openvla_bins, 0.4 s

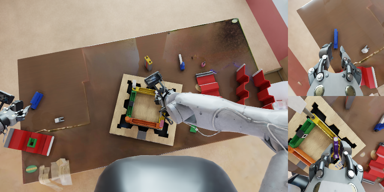R 72 -9 963, -27 -21 94, 84 -53 12, 21. L -536 49 953, 26 -44 86, 93 35 -10, 21. Camera 1005, 0 -28 -96

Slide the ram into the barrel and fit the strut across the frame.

140 123 111 118 123 166 56 128 128 128 128 128 128 54
